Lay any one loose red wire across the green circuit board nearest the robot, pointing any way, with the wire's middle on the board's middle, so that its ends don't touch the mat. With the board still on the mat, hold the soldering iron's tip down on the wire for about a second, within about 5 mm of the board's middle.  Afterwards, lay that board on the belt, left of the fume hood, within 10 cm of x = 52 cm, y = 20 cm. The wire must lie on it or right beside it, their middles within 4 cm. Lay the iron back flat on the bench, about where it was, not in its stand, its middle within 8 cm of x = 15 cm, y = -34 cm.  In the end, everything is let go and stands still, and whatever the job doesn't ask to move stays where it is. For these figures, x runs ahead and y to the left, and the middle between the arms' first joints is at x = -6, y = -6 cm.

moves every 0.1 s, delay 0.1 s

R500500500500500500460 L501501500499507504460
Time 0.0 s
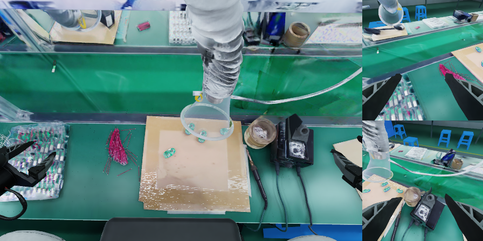C569 R597635289470559575593502536082e579636183 L397665294533558574592500460083e426647190

R500500500500500500460 L502501500498514509460
R500500500500500500468 L502502500497517511460e461478492
R500500500500500500487e504485488 L502502500497518511463e458473490
Re504481485 L502505497496518511475
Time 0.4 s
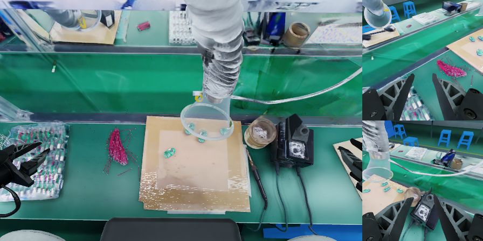C569 R597635289469558575593502536040e579636182 L398665295539564567582510443030e418644189

R501503498 L501504498496518511489
L501503499496517511500e464472500
Re503488492 L501502500497517511500e463467499
Re503485490 L502505497496518512500
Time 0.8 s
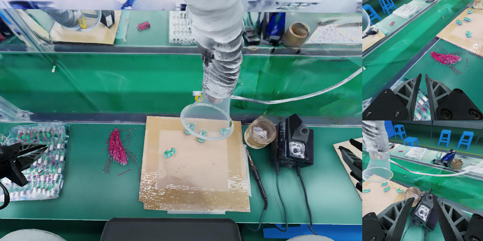C569 R597634289469558576593502536038e580631178 L399666294543573552560519423012e403633190

R500502498 L502504498496518511500
L502503499497518511500e471470509
L501502500497517511500e471465508
Re502492495 L501504497497510507500
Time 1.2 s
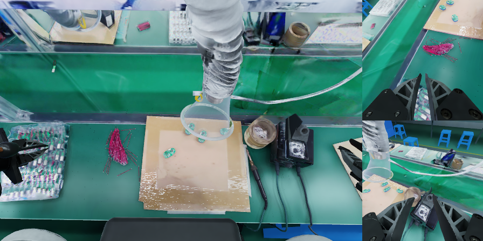C569 R597635289470559575593502536038e581627176 L400667294542582539536524410012e393624192

Re502492495 L500502498499503502500
hold
hold
hold
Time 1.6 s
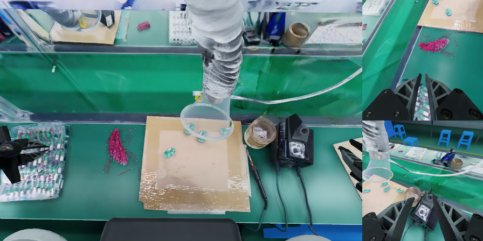C569 R597635289470559575593502536038e581626175 L400667294542583537533524409012e390620194

L501501500e499500501
L504503502500502500500e499502503
L509506504500504500500e499505506
L514509507501507500500e500508509
L519511510502509499500e500511512
L524512512503510499500e500513514
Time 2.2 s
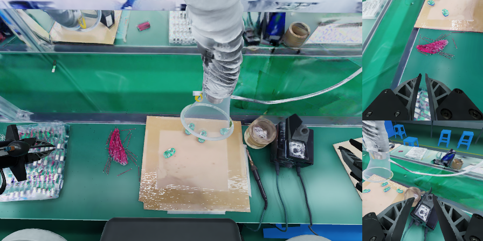C569 R597635289470559575593502536038e581626175 L405671296545582534525525406012e390623197

L528513513503512499500e501514517
L532514515504514499500e501515520
L536514516505516500500e501516523
L539513517505517501500e501515526
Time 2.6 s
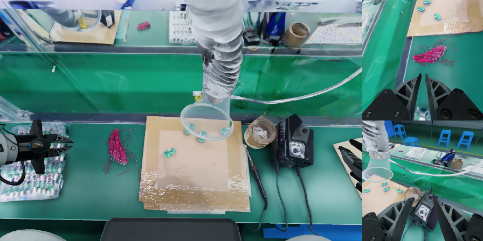C569 R597635289470559575593502536038e581626175 L418678301552581528506529405012e391629204

L542512517506519501500e501515529
L543511517506521502500e501514532
L543511516507522503500e502512534
L543510515508523504500e502509535
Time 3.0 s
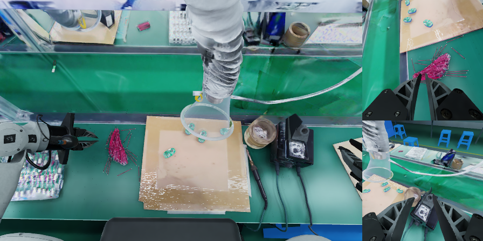C569 R597635289470559575593502536038e581626175 L433683305556580520482535408012e391633214

L542509512508524505500e502507536
L539508511508525506500e502504538
L535508510508526508500e502502539
L531509509508526509500e502499539
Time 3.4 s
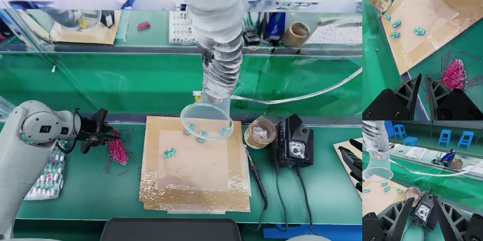C569 R597635289470559575593502536038e581626175 L449688309555583508449541425012e392636227

L526508508508526510500e502496538
L519508507508525511500e501493536
L513508507508525511500e501491534
L507508507508524512500e501489532
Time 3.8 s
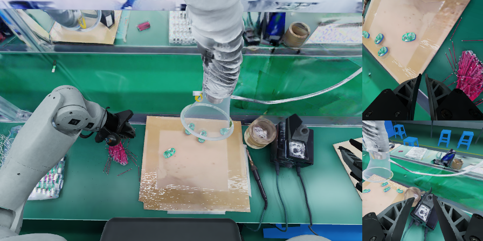C569 R597635289470559575593502536038e581626175 L460693310542591498417537458012e393634243

L502508508508522513500e501487530
L498507509507521513500e501486528
L493506509506520513500e501485526
L489505510506518513500e501485523
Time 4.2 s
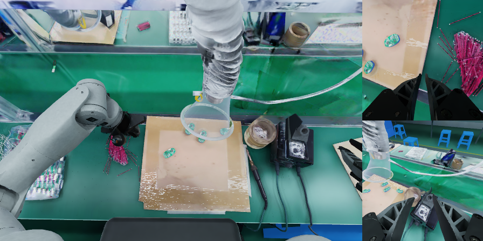C569 R597635289470559575593502536038e581626175 L460697312524597496403524490012e394629254

L486504510505517512500e500485520
L484503510504515511500e500485517
L484502510504512510500e500487514
L485501509503510509500e500488511
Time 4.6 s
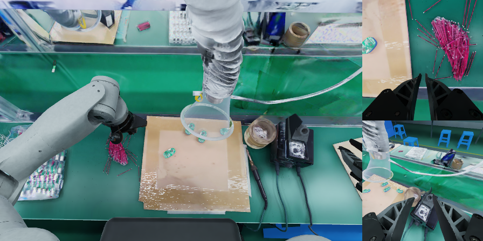C569 R597635289470559575593502536038e581626175 L454699315508600498401508512012e394624261

L488500507502508507500e500490509
L490499506502505506500e500492507
L493499504502503504500e500495503
L496499503e499498501
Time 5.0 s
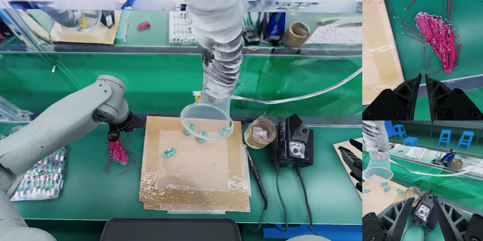C569 R597635289470559575593502536038e581626175 L451699317500600500402500521012e394622263

L498499501
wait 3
L498511495e498500497
L495532482e495501492
L494538476e494501491
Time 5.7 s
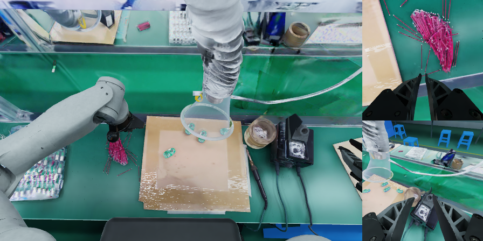C569 R597635289470559575593502536038e581626175 L450704315500600502402500521012e393621263

L495522482e497501495
L498505495
hold
hold
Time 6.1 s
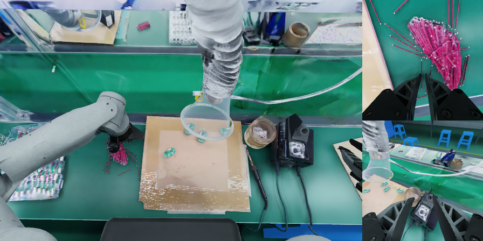C569 R597635289470559575593502536038e581626175 L449710311499600501402499521012e392621261

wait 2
L500501500
hold
L500502500
Le499492506
Le499490507
L499500502
L499501501
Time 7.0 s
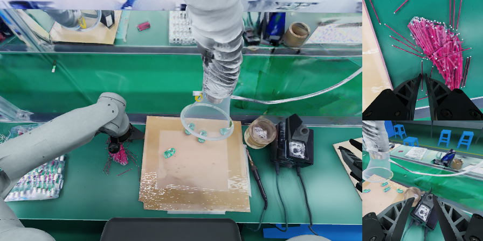C569 R597635289470559575593502536038e581626175 L449710311499600501402499521012e392619263

hold
L500502500
L500500500
hold
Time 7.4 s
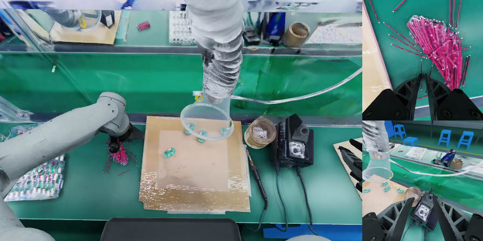C569 R597635289470559575593502536038e581626175 L449710311500600501402499521012e392619263

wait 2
L500501500
hold
L500501500500500500495
L500501500500500500495
L500501500500500500495
L500501500500500500495
hold
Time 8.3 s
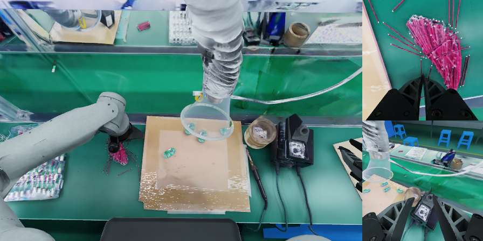C569 R597635289470559575593502536038e581626175 L449710311499600501402499521002e392619263

hold
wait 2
L501496499500500500508
L501491499
L500471500
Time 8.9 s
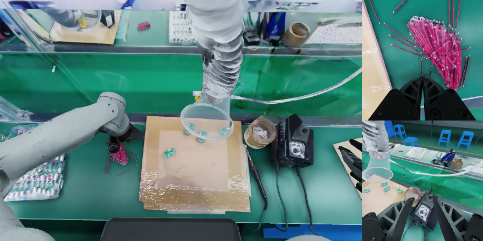C569 R597635289470559575593502536038e581626175 L449710310499600501402499521000e392618263

L499454502e490472504
L500466506e493477505
L498486507
L499498501
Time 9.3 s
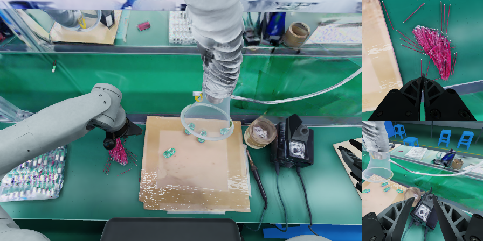C569 R597635289470559575593502536038e581626175 L449698311500600501402499521001e389612264

hold
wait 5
L509499500500502499500e503500505
L533497498499506496500e512499517
L562494493499512494500e524495533
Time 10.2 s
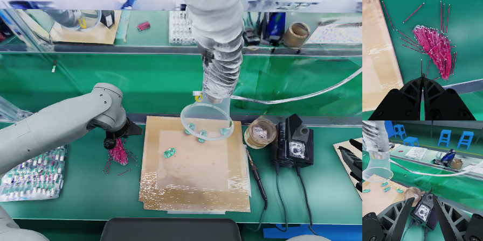C569 R597635289470559575593502536038e581626175 L454698310502600500403502524001e392610268

L577491489500518495500e535488545
L576489484501522497500e544480549
L563489482501522501500e547472546
L543492484502519504500e546467539
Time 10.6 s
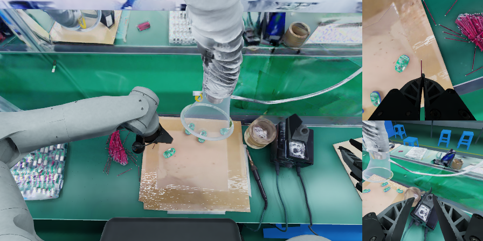C569 R597635289470559575593502536038e581626175 L482695303505600498412506548001e405605282

L526495489503515505500e539469528
L511497495503510505500e526478516
L505498499502504502500e512490507
L502499500
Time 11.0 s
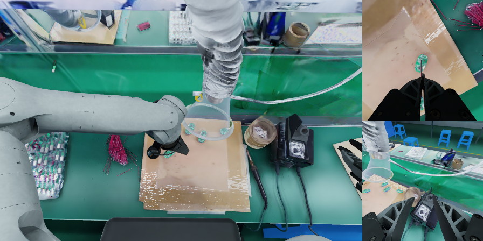C569 R597635289470559575593502536038e581626175 L489694300500600500420500560001e416596291

hold
hold
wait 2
L500514498e505503502
L498538495e512508504
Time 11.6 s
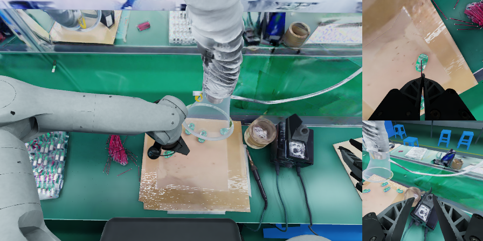C569 R597635289470559575593502536038e581626175 L489695300501600501420500560001e418596292

L494545493e514511504
L495526494e509507502
L499507498
hold
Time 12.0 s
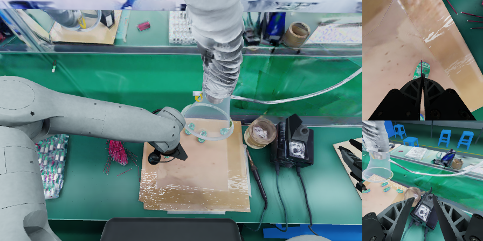C569 R597635289470559575593502536038e581626175 L488706298500600501420500560001e421598293

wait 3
L500502500500500500490
L500503500
L500502500500500500514
L499501500500500500514
L499500500500500500510
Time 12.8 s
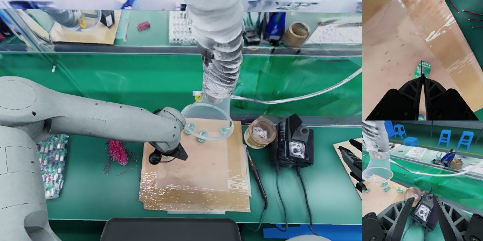C569 R597635289470559575593502536038e581626175 L488707298500600501420500560012e421599293

hold
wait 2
L499494500
L499488500
L488476514500500500531
